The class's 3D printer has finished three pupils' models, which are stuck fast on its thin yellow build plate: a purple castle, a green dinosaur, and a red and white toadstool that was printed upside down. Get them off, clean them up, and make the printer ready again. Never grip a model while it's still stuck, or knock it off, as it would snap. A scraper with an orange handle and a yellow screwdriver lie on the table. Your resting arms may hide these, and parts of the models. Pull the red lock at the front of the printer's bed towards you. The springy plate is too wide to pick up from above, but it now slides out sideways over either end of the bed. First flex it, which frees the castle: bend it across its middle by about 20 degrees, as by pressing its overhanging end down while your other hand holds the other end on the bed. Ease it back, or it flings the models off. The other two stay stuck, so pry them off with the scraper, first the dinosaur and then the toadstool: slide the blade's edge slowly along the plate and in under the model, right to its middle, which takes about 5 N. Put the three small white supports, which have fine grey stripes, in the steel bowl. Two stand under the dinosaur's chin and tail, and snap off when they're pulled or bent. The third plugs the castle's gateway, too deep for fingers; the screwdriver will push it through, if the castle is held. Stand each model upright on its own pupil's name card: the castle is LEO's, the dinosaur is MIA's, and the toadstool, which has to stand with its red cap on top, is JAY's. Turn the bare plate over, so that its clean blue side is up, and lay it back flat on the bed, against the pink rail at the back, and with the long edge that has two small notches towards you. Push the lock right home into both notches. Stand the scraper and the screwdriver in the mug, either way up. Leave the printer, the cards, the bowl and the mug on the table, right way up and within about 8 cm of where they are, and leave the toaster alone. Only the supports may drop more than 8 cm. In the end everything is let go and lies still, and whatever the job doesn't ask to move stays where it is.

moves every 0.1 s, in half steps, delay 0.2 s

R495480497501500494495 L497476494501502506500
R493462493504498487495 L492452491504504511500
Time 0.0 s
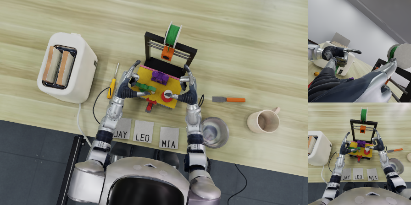C580 R521658296410468531544450575092e540668227 L495662298598487518478453585091e456670230

R486460488508496474486 L482442481508506523500
R479472485508494464488 L475448476512508530500
R474488482509494458485 L470458471515508538500
R474494480510494455489 L470460469515510540500
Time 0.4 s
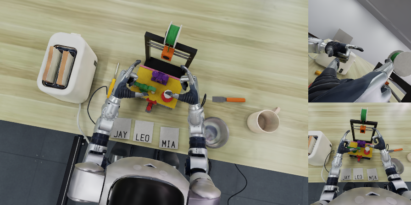C580 R519653294406479529535443574076e541669224 L493656295599500513489448585091e451669228

R476498480510492455485 L470460469515510540500
R476502480510492454489 L468460469515510538500
R478504482510494455485 L468464471515510538500
R479508484510494455489 L467468473515510540500
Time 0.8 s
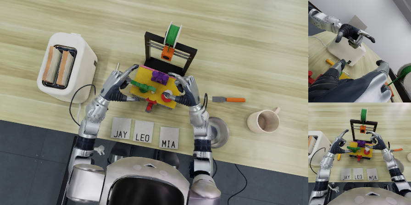C580 R514653290403506523513432572054e545669222 L489650289597525507510440580091e442665226

R483510485510494455490 L467474477515510540500
R483514485510494455494 L470480479515508540500
R485512486512494455500 L471488483515508540500
R486512488512494455500 L471492487515510540500
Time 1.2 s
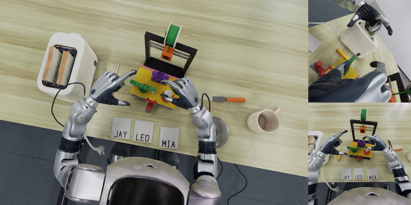C580 R511655287407531519490427568036e548668222 L484647285587549503532440573091e433660226

R488514490512496455500 L472500493515510540500
R486516490510496455500 L473504497517510540500
R488518490512496455500 L472512503518508542500
R488518492512494455500 L473518507518508543500
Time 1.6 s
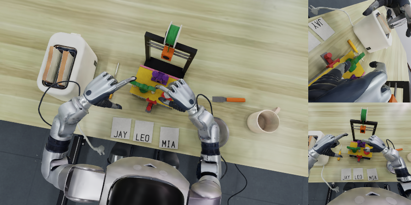C580 R508659284418555518466430563036e551667222 L480647282572569501552444565091e428654228

R490520492512494455500 L474526511516506544500
R490520492510494455500 L474532515516506544500
R490520492510496455500 L477538518516508544500
R491520494512496455500 L477542520516508544500
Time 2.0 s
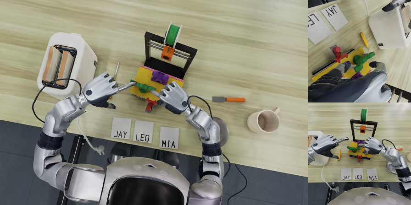C580 R505663282436575518444439556036e552666223 L477652283552585504570455556091e425650231

R491522494512496455500 L477546520516508544500
R493522493512494455500 L475546521514508544500
R493522493512494455500 L476544523516508544500
R493524495512494455500 L476544523516508544500
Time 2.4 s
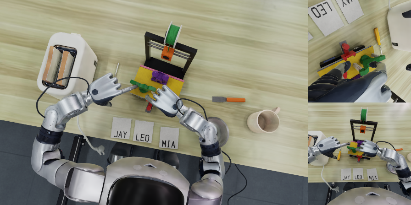C580 R503668280458589521427454550036e552665225 L475661285528596509584471546091e425649234

R491524494512496455500 L478544522516508544500
R491524494510496455500 L478542522516508544500
R489522494510496455500 L478542522516508542500
R491522496512496455500 L478544522516508542500
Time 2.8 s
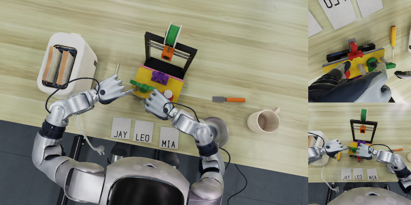C580 R501673278484595526414474544036e552665227 L472669288503599516592491538091e426648238

R491522494512494455500 L483542519512506534500
R493522493511494459500 L487538517511502525500
R493514497507496470500 L490526514507500515500
R498506500503500485500 L494518513505498507500
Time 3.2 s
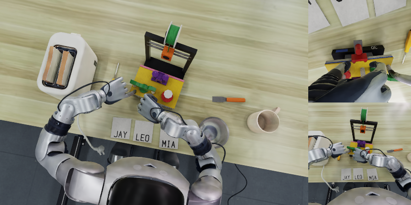C580 R500677277509595531408496539036e549664230 L470678290483596523594510532091e428649240

L496514511
R501498504 L498512511
R501496504 L494506509
R501496506 L494506509504496497500
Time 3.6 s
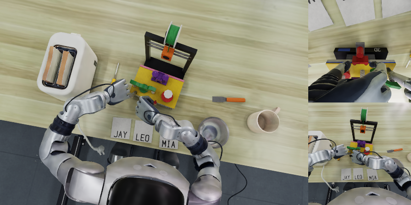C580 R499679276516593533407502538036e548664232 L470682290479595525594513531091e429651240

R501496506 L493506507
R501496504 L493510507
R501496506 L491514506
R501496506 L491512504498494502500
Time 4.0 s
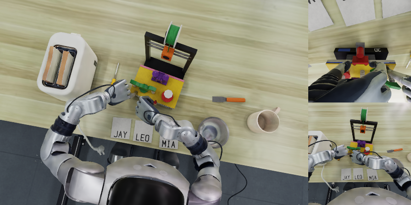C580 R499679276516593532407503538036e548664232 L471683290481595526595510530091e429652240

R501496506 L488512502496494503500
R501496504 L488510500496494503500
R501494504 L488508502498494502500
R501496504 L488508502498494502500
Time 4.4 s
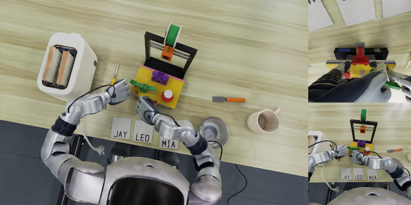C580 R499679276516593532407503538036e548664232 L471683291483595527595509530091e429652239

R501496504 L488510502496494503500
R501496504 L488510500497494505500
R501496504 L488510500497494505500
R501496504 L488508500497494505500
R501496504 L488508502496494503500
R501496504 L488508502496494503500
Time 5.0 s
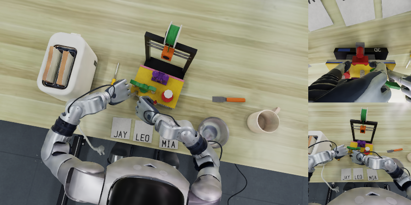C580 R499679276516593533408502538036e548664232 L471683291483595527595508530091e429652239

L488510500497494505500
L488508500497494505500
L488508502497494505500
L488508502496494503500
L488508502497494505500
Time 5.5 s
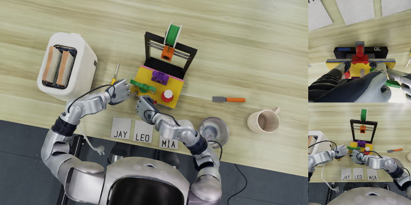C580 R499678277516593533408502538036e548664232 L471683291483595527595509530091e430652239

L488508502496494503500
L488508500496494503500
R500522498 L488496502498494502500
R500544498 L488482500496494503500
R502554498 L473482507497494505500
R502550498 L462480515
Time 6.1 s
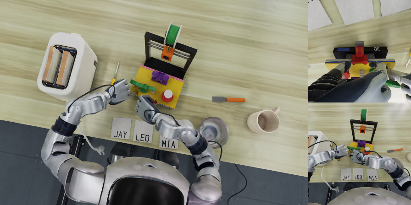C580 R499681277514593533408501539036e548665231 L471683291482595526594510531091e429652240

R500540498 L454486525
R500534498 L452488527
R501522496 L463490523506496497500
R501512496 L475494519506496499500
